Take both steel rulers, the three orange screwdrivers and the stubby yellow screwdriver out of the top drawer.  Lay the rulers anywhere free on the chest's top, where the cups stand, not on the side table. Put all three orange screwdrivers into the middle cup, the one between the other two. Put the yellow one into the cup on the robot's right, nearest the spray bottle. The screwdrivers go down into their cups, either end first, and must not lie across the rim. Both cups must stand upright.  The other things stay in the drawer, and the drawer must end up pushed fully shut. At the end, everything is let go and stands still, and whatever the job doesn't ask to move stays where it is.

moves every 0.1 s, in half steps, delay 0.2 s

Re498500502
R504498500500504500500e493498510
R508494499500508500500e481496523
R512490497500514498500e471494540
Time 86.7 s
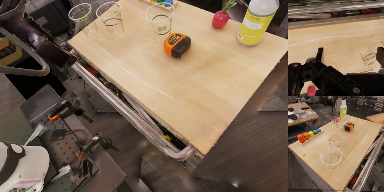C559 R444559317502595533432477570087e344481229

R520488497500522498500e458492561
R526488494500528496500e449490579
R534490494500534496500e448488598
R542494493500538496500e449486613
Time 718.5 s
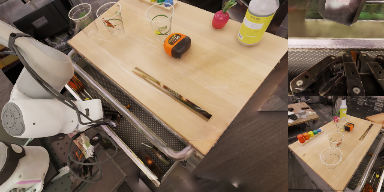C559 R447643313534588534428501570009e341517333

R517504479
R515504481
R513502483
R513502485e533504516
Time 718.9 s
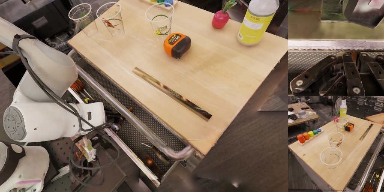C559 R450643310535588533429502570009e346517336

R513502483e535504516
R515502481498496504491
R511500485498496504491
R511500485498496504491
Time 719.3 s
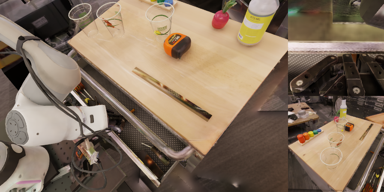C559 R452644309535588533429502570009e349517337

R511500485498496504491
R507500488498496504491e527500508
R507500490498496504491e523500509
R505500492
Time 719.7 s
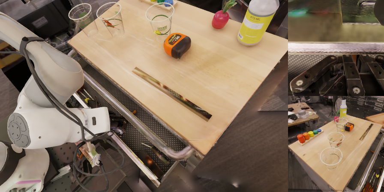C559 R453644307535588533429502570009e352517338

R502498494
R500498496
hold
hold
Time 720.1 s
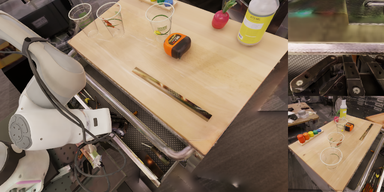C559 R454644306535588533429502570009e354517339

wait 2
R503498492
R509498487500494504491
R515498481500494504491
R521498477500494504491
R522498475
R524498472e539518516
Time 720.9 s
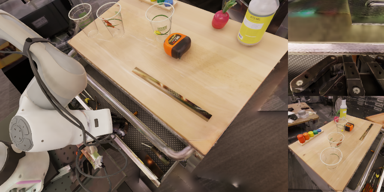C559 R455644305534588534428501569009e357517340

R524498472496494502491e535520516
R524498472496494502491
R524498472498494502491
R524498472498494502491
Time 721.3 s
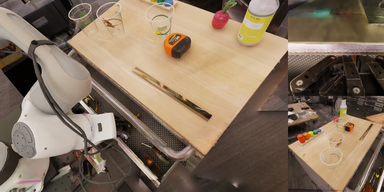C559 R457644303534588534428501569009e361517341

R524498474498494502491
R522498475496494502491
R521498477496494502491
R519498479496494504491e525524510
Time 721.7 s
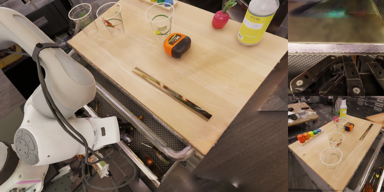C559 R460644300534587535427501569009e366518342

R521498479496494504491e527522510
R519498479496494504491
R517498481
R511498485
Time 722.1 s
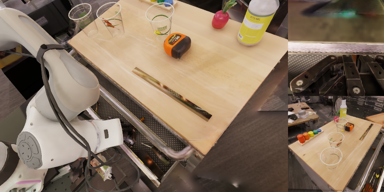C559 R462644299533588535427501568009e369519343

R509498489
R507498490
R507498492
R507498492
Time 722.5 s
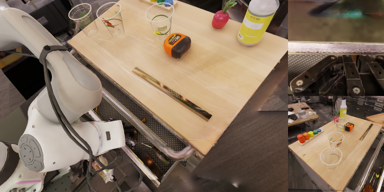C559 R463644298533588535426501567009e372519343

R507498492
R507498492
R511498487498492502491
R515498483496488502491
R519498479496486502491
R520498475496484502491
R522498475496484502491
R522498475496484502491
R520498475496484502491
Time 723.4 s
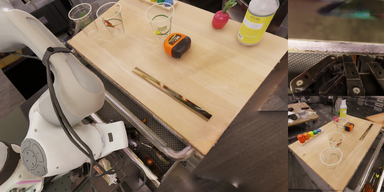C559 R464644297531588537423501564009e374521344

R519498477496484504491e537534510
R519498477496484504491e537532508
R519498477496484504491
R519498477496486502491
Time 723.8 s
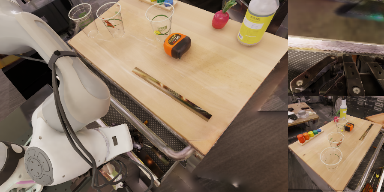C559 R465644295529588538419501559009e378523344

R519498477496486502491
R517498477496486504491
R517498479496484504491
R515498481496488504491
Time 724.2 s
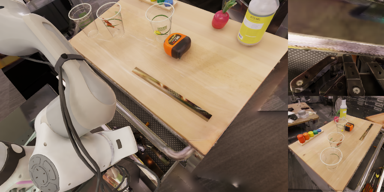C559 R467644293527588540416501554009e383524344

R511498483496492504491
R509498487496494504491
R505498490496494504491
R505498490496494504491
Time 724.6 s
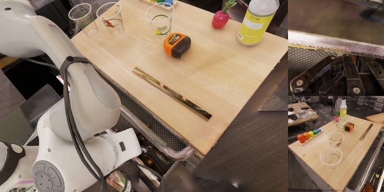C559 R468644292526588540415501552009e386526345

R505498490496494504491
R505498490496494504491
R505498492
R505498492
R504498494
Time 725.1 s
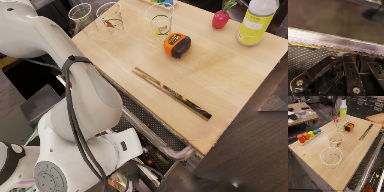C559 R468644291524588540413501550009e386527345

R502498496
hold
hold
hold
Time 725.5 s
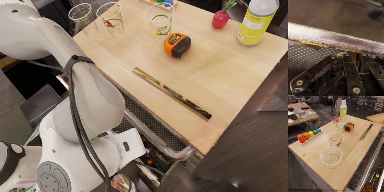C559 R469644290523589540412502548009e386530345

hold
R496500502
R494500504
R494500504
R494502506
R494502506
R494502506
R494502506
R494502506
R494502506
R494502506
R494502506
R494502506
R494502506
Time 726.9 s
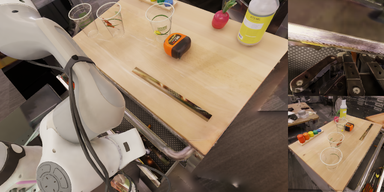C559 R469644290523589540413501549009e386530345

R494502506
R494502504
R494502504
R496504504
R496504502
R496504502
R496504502
R496504502
R496504502
R496504502
R496504502
R496504502
R496504502
R496504502
R496504502
R496504502500500500514
R496504502500500500511
R496504502500500500511
R503500508
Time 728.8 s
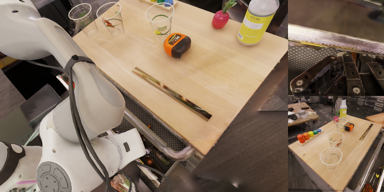C559 R469644290523589539413501549013e386530345

R503500508
R503500508
R503500508
R503500508
R503500508
R503500508
R503500508
R503500508
R502500506
R502500506
R502498504
R502498504
R502498504
R502498504
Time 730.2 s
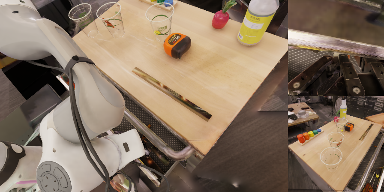C559 R469645290523589539413501549020e386530345

R502498504
R502498504
R504498502
hold
hold
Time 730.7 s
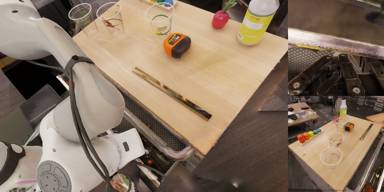C559 R469645290523589539413501549020e386530345

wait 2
R500492498
R498484496498500502500
R496476494496502502500
R493468492494504504500
R485458491491514509500
R477450491489526511500
R470438494487530513500
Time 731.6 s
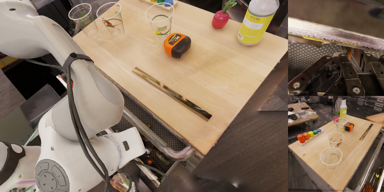C559 R470643290524589538413502549020e384529345

R462430496487532515500
R454424501483534519500
R450422505483536521500
R445424516480536525507
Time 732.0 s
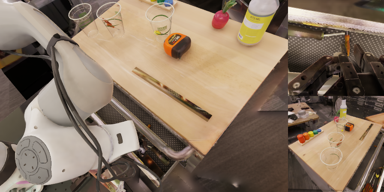C559 R468635289524593529420503560020e373524344

R441428524478538525507
R442438526482546525511
R445446524485554523506e393478455
R447454517489562521511
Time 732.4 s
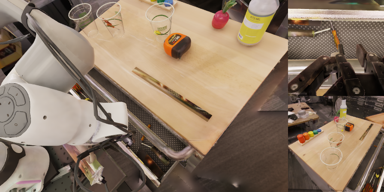C559 R462625292517597516430501572028e356519340

R449458513491566519507
R451460511491570519511
R449460513491570519507
R447464513491572519511
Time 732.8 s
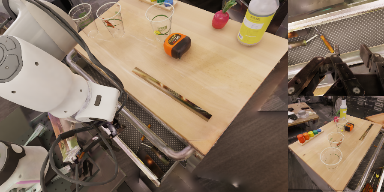C559 R455618297510599506456499590041e342517334

R443468516493572518507
R439476512491572519511
R438482508489572517507
R436488502485572513512
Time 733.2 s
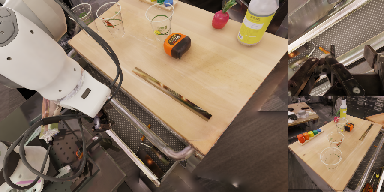C559 R450615300505600502483498599054e335515330

R436494498481572511507
R435498494479572509512
R433502492478574507506
R433508488476574508513
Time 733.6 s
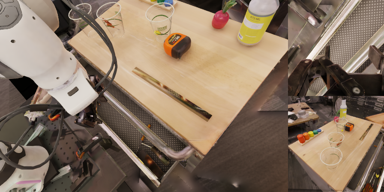C559 R442614304498600499516501599067e329516326

R433512484474574508508
R435514484474572508513
R435514484474572508507
R453506481480554505505e463554482
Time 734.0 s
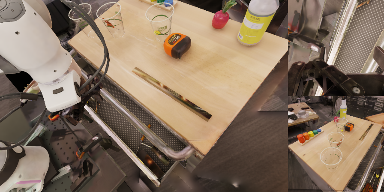C559 R432617306492599493551510585081e322520321

R469500478484536503500e471548488
R482494477486520501500
R489492479488514501500
R489492481490510501500
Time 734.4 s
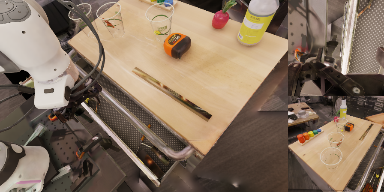C559 R428619306488599491565515574087e319522319

R489492481490510503500
R491494483492508501500
R493494488494504500500
R496496494
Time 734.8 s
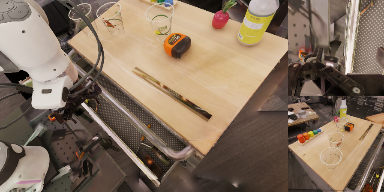C559 R427619305487599489568517571087e318525319

R498498498
hold
hold
hold
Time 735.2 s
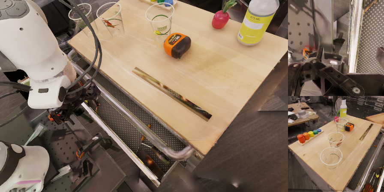C559 R427618303488598486569518570087e316528318

hold
R498528502506500498500
R498554500510500495500
R498576500511500491500
R500586498513498487500
R500580496508496493500
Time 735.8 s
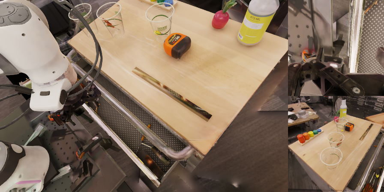C559 R426621303488599488570517569087e316529318

R496570494502496500500
R496556496496496506500
R498550500493496510500
R502540504491496515500
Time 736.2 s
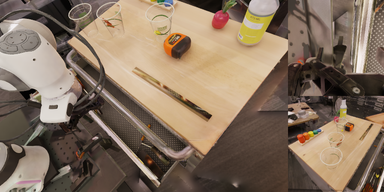C559 R424633300489599487570517569087e316532319

R500532504489496517500
R498524502487496521500
R494518502485498523500
R492516503485498523500
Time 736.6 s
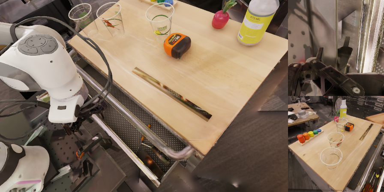C559 R423637299485597481569524568087e320534323

R494516504485498523500
R494520504491498517500
R496522504495500510500
R498520504498500506500
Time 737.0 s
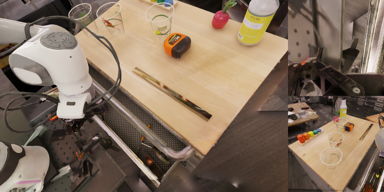C559 R422638298475593473566537566087e325534328

R498520504
R498522506
R503520508
R505518510
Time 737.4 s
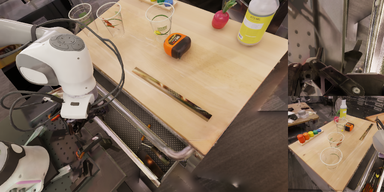C559 R421640297473592471565540565087e328534330

R507516510
R507514512
R507512512
R509512511
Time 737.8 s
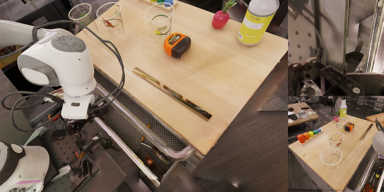C559 R420641297472591470564541565087e328535331

R507508508
R506504506
R504502502
hold
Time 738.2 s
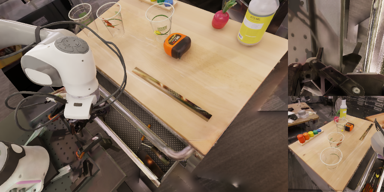C559 R421642298471591471565541564087e329535332

hold
hold
hold
hold
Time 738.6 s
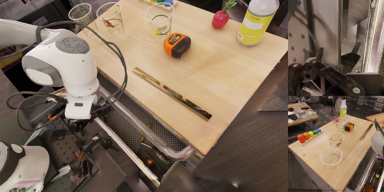C559 R422642298472592472565540565087e330535332

hold
hold
R498498496496500500500
R497500492492500501500
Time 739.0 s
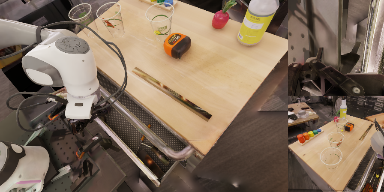C559 R422642298472592471564540565087e330535332

R497500490490500501500
R499500488488500499500
R501498488488500499500
R503496488488500499500
R503496488488502499500
R505496486488502499500
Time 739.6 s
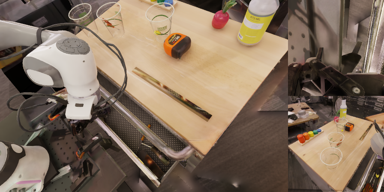C559 R421643298472591470564541565087e330535332

R505496488488502499500
R505496490488502499500
R505494490490504499500
R505494492490504499500
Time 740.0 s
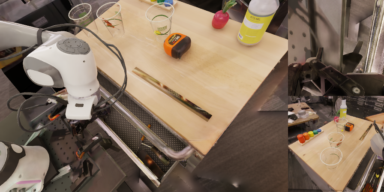C559 R421643297472591469563542565087e329535332

R505494490490504499500
R506496494492502499500
R506498496494502498500
hold
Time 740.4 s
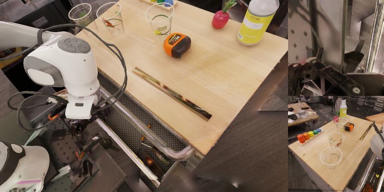C559 R421643296472590467564543564087e329536332

hold
hold
R494500500
R494500502
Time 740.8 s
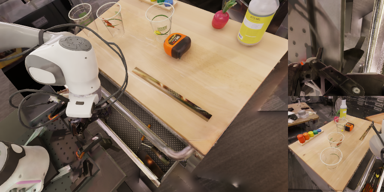C559 R423643296473590465565544562087e329537332

R494500502
R496500502
hold
hold
hold
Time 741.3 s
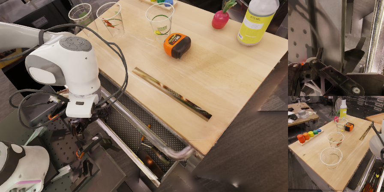C559 R422643296472589465565544562087e329537332

hold
R502500498
R506500494
R509500491
R511500487
R513500485
R513500485
R513500485
R515500485e523492515
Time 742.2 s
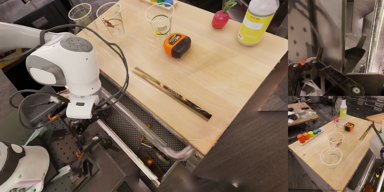C559 R423643295472589465566544561087e330538333

R515500485e523492515
R515500485
R515500485
R515500485
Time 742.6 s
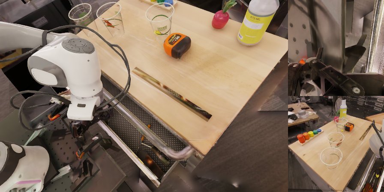C559 R424643294472589465566545560087e331538334

R515500485
R515500485502494500500
R515500485502494500500
R513500487
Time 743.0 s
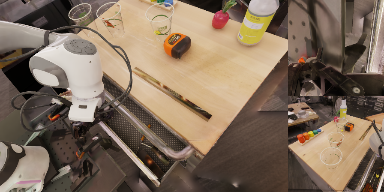C559 R425643293471589465566545560087e333538335

R513500487
R511500487
R511500487
R511500489
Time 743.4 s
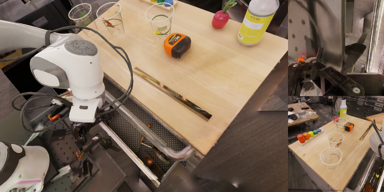C559 R425643293471589465566545561087e334538335

R509500489
R509500491
R509500491
R509500491
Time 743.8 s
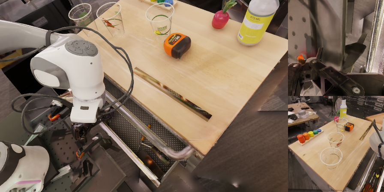C559 R425643292471589466564545563087e334538335

R509500491
R509500491
R509498489
R511496489
R511492489
R511490489
R513486489
R513482489
R513480489
R513478489
R513478489
R513478489
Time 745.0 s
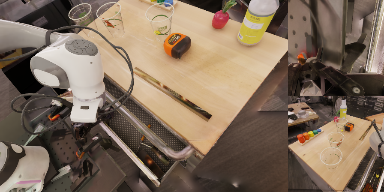C559 R425642293471589466563545563087e334538335

R513478489
R513478489
R513480489
R513482489
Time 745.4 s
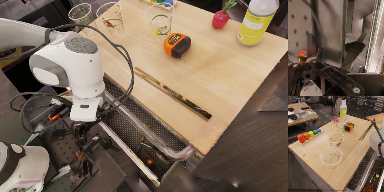C559 R426641293471589465563545563087e334537335

R513484489
R513486489
R513486489
R513486489
R513486489
R513486489
R513486489
R513486489
R513486489
R513486489
R511484489500502494500
R511484489500502494500
R511482489500502494500
R511482487500502494500
R511482487500502494500
R511482487500502494500
R511482487500502494500
R511482487500502494500
R511482487500502494500
R511482487500502494500
R511482487500502494500
R511482487500502494500
R511482487500502494500
R511484487500502494500
R511484487500502494500
R511484487500502494500
R511484487500502494500
R511484487500502494500
R511484487500502494500
R511484487500502494500
R511482487500502494500
R511480487500502494500
R509478487500502494500
R509478487499502492500
R509478485499502492500
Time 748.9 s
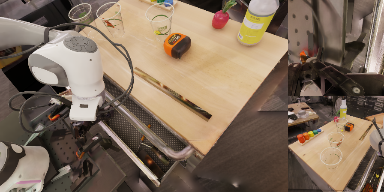C559 R426640293471589466563545563086e335536335

R509476485499502492500
R509478485499502492500
R507480484500502494500
R505482482498502494500
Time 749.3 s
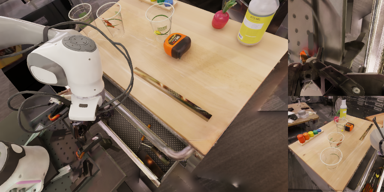C559 R426639293471590467564544563086e334536335

R503484480
R503484480
R503484480
R503484480
R503484480
R503484480
R503484480
R503484480
R503484480
R505486482503500490500
R505488482507500486500
R507490484509500483500
R511492487509500481500
